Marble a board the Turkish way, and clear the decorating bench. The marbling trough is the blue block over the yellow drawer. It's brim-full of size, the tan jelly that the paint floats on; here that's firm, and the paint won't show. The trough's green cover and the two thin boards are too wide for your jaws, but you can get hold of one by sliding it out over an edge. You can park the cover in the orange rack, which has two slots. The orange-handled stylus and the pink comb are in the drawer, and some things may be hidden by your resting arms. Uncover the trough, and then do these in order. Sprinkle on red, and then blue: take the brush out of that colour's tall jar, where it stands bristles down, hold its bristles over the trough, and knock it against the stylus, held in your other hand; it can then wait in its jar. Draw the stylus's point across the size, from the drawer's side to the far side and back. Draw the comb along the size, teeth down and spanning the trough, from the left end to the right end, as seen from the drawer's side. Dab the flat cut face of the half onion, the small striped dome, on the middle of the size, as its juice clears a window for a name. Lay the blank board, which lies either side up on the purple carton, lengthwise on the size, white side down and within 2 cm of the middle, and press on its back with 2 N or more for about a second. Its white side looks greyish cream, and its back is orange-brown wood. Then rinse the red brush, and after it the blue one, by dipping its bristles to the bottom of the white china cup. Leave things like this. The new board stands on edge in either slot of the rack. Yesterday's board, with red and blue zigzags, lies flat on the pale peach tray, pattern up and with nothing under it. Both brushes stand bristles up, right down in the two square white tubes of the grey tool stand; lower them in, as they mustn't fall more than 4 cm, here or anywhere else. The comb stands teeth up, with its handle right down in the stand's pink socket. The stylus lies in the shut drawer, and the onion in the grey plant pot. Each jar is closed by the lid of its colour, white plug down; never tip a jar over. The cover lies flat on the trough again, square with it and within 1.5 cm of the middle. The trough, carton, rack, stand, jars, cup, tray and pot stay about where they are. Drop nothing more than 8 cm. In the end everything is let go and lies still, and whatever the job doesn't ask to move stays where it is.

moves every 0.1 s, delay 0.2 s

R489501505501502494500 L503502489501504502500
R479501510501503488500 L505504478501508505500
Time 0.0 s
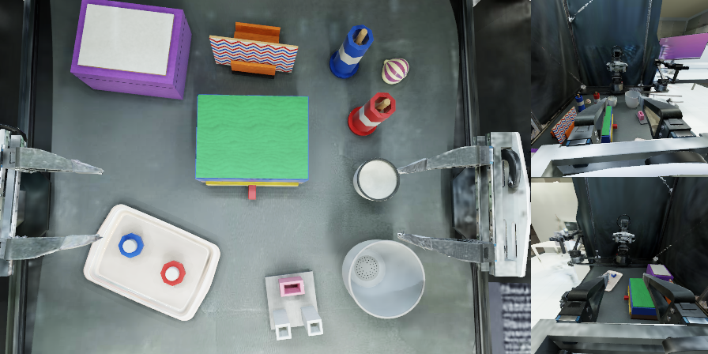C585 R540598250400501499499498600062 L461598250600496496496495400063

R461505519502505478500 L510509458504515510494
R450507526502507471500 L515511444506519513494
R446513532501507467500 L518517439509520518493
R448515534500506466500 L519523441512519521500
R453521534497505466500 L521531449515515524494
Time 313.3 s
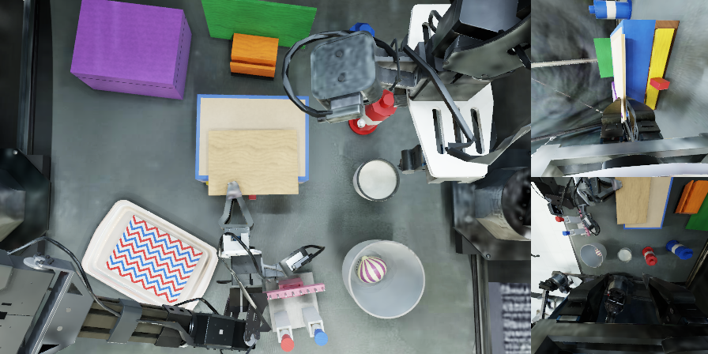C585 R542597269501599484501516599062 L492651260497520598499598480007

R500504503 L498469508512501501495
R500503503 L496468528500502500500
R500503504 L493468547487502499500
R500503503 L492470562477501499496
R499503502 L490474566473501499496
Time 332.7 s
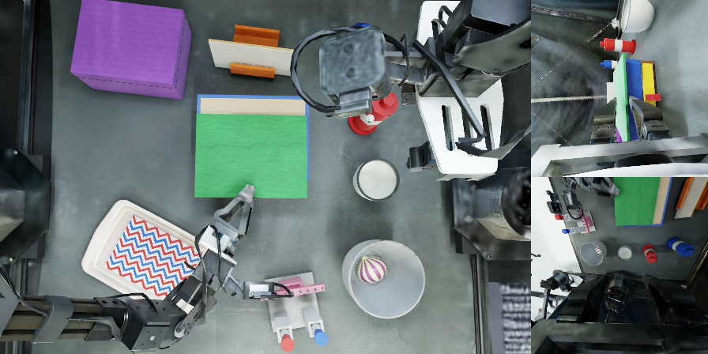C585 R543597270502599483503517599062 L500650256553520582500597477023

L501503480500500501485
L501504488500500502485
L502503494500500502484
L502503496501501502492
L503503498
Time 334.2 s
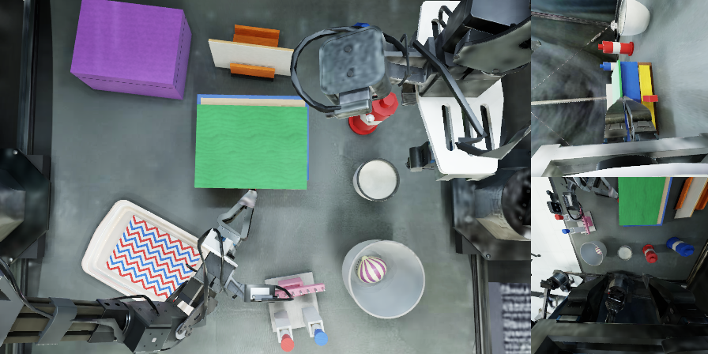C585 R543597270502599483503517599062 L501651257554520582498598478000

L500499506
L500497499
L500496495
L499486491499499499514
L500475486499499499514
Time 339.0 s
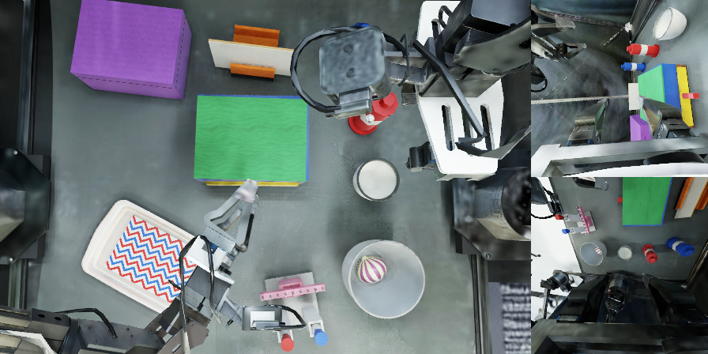C585 R543597270502599483503517599062 L501621256554520582499597477061

done
